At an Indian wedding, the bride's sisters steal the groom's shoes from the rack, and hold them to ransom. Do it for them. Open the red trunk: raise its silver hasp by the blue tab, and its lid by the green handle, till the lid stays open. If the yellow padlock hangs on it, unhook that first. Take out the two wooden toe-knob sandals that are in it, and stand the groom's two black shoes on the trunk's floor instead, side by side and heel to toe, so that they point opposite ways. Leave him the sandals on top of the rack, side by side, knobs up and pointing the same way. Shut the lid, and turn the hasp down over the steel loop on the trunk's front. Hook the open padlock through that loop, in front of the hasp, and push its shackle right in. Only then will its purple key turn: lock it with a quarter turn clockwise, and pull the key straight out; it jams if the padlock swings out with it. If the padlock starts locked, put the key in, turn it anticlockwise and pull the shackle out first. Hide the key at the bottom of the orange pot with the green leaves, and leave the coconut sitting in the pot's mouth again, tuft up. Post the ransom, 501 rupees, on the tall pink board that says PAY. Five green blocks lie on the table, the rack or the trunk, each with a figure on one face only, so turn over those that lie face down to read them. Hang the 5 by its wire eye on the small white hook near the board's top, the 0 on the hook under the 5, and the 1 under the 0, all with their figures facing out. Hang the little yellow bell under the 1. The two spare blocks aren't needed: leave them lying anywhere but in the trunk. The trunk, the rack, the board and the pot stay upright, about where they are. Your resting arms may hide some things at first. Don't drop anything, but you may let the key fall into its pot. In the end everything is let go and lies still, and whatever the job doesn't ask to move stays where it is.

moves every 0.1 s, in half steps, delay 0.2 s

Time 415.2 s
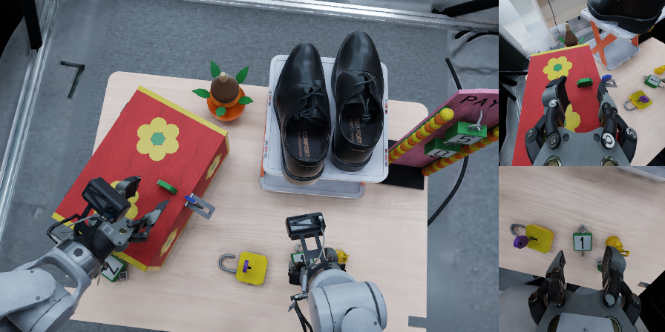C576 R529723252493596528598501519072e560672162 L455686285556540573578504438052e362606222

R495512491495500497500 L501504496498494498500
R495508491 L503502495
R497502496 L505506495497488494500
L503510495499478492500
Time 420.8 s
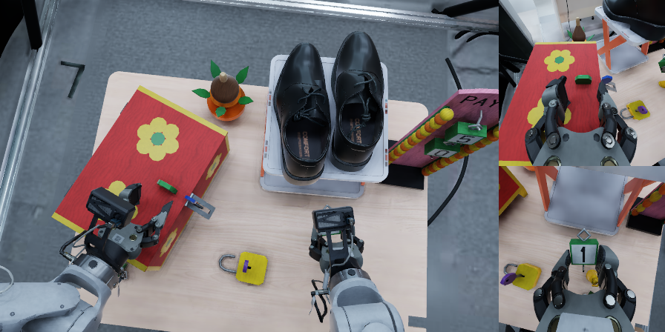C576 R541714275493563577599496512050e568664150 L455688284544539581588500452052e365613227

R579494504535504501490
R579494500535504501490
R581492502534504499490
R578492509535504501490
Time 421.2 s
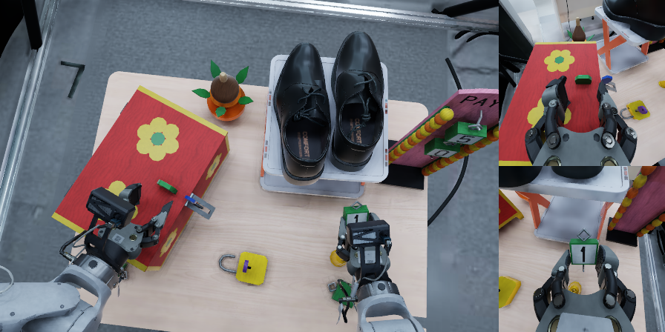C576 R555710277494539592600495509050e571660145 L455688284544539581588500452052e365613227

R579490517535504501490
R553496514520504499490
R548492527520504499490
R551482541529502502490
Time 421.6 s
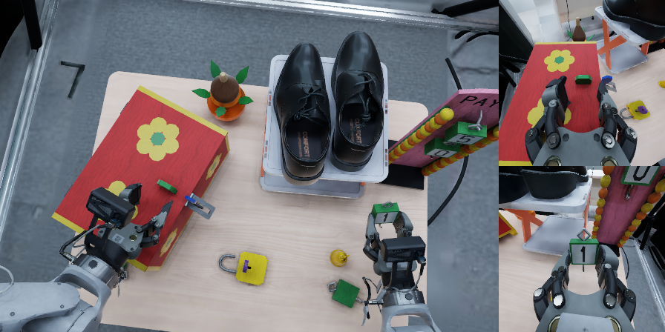C576 R568708280496519598600495505050e573660146 L455688284544539581588500452052e365613227

R548488535522504501490
R542488538522504501490
R539484543524504500490
R537486543522504501490
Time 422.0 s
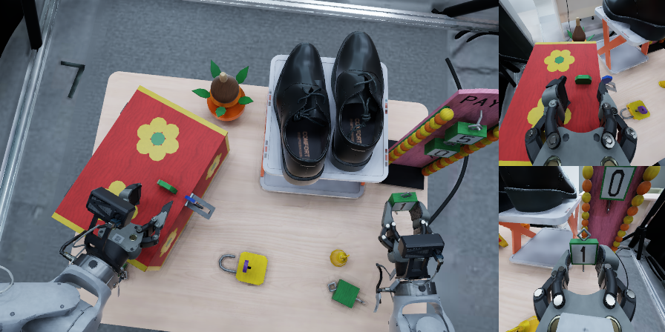C576 R576704287497501600600496504050e573664153 L455688284544539581588500452052e365613227

R520492525514502500490
R517496522510500501490
R515494522512500502490
R520492523512502500490
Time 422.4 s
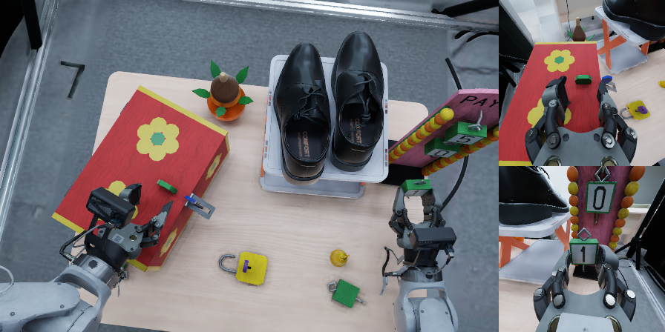C576 R581701293498487599600496502050e573668161 L455688284544539581588500452052e365613227

R515494518508502501490
R512496514508502501490
R510496515508500501490
R510496515506500499490
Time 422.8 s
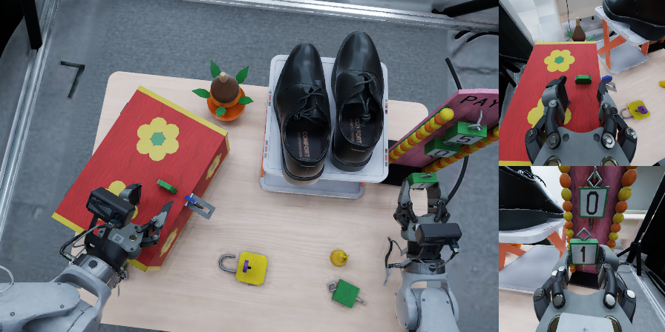C576 R584700296499481598600497500050e573670166 L455688284544539581588500452052e365613227

R510494515506502499490
R510496513506500501490
R505498507
R505500503
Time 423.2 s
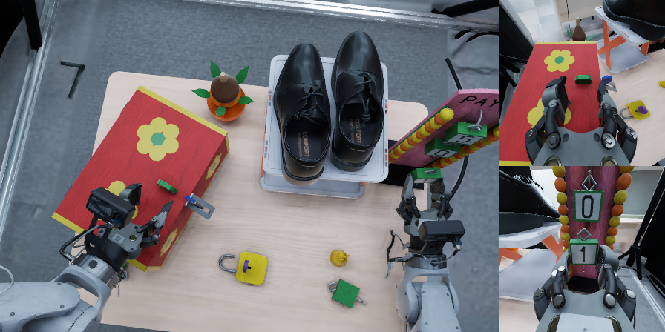C576 R585699298499477597600497500050e573671169 L455688284544539581588500452052e365613227

hold
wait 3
R503498518498504500490
R504498530496506501490
R502496524
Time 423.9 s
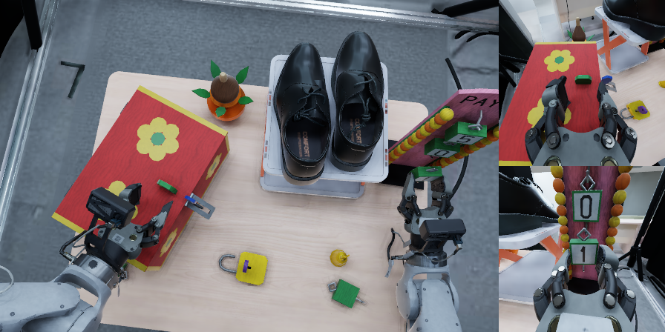C576 R586700300500478597600497499050e573671171 L455688284544539581588500452052e365613227

R501498520498502502490
R501502520496504503490
R500500516
R500502512
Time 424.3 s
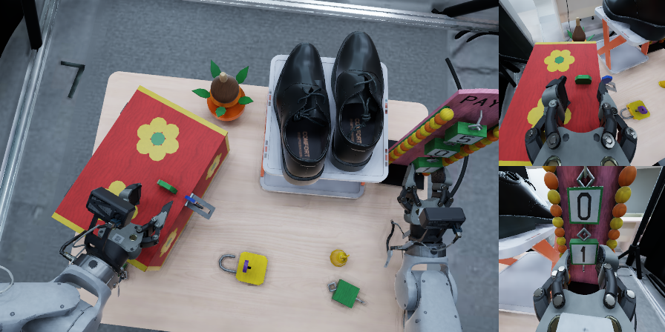C576 R586699305503480598600499497050e572672174 L455688284544539581588500452052e365613227

R502506512
R501510510
R499510510
R499512508
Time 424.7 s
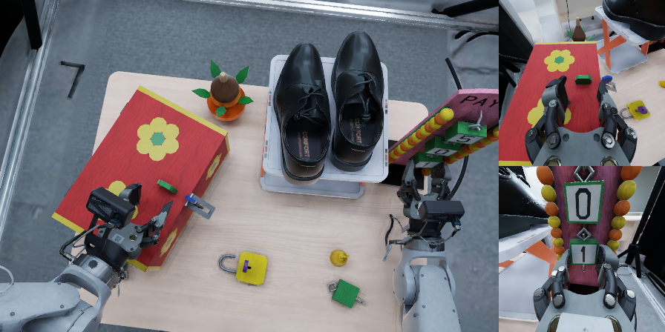C576 R587700307503480598600499496050e572672176 L455688284544539581588500452052e365613227

R499510504
R498508502500500500514
R498504500500500500512
R498500500500500500509
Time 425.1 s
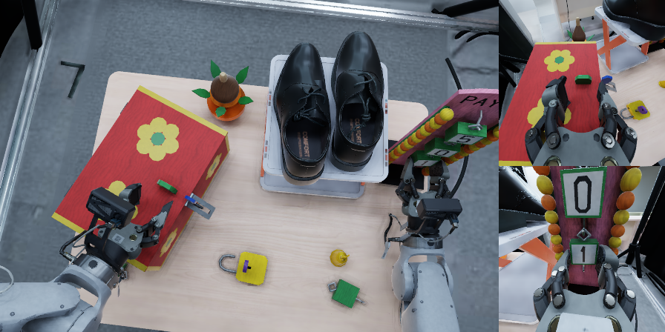C576 R587702307504480598600499496051e571673178 L455688284544539581588500452052e365613227

hold
hold
hold
hold
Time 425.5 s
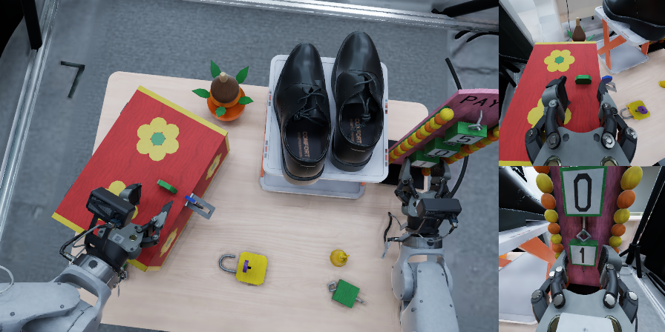C576 R587702308504480598600499496060e571673178 L455688284544539581588500452052e366613228

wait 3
L510516513
L522530527500502500500
L521528535
L517520534
L509510521502500500474
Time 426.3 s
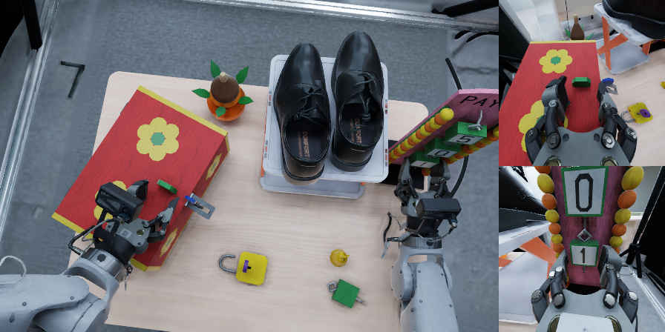C576 R587702308503480598600499496060e571673178 L459692288545539580587499452052e368616231

L503504508502500500474
L500504500500500500483
L502504498498502500487
L502504498498502500487
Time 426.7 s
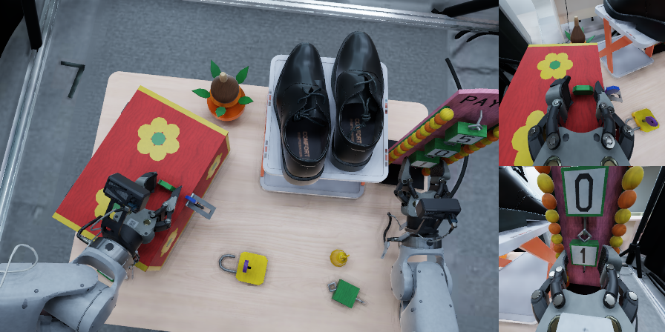C576 R587702308503480598600499496060e571673178 L460693291545538581588500452039e370618234

L501504496498500500487
R496500470 L496482499490500487490
R491500441 L492458501484500472490
R495504452 L493462505491500479490
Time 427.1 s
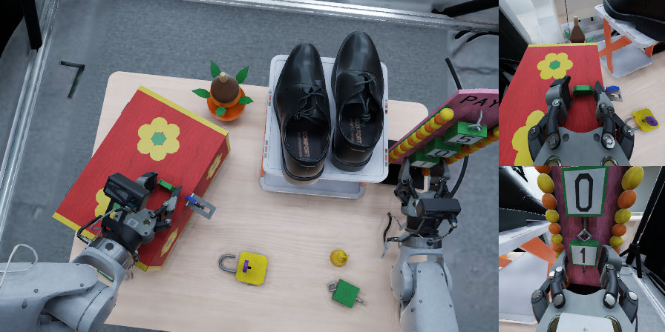C576 R586702306503479598600499496060e571672176 L460693291546539579587495451039e369616232

R489510455492496497500 L489468508494500485490
R480512446487492496500 L487460510489500479490
R479518438485492496500 L485458510489498479490
R475522439483490494500 L483460511491498479490
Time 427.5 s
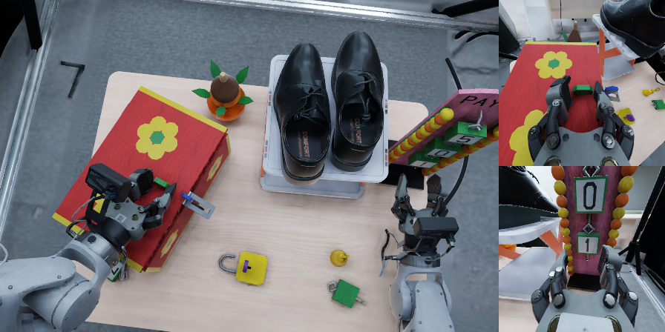C576 R582704294500485599600498500060e572669164 L458685291554538575584475452039e364610225

R473522437481488495500 L484462513491498479490
R470524434479488495500 L482462513491498479490
R482516458487492496500 L487474510496498486490
R480516459487492496500 L485474510496500486490
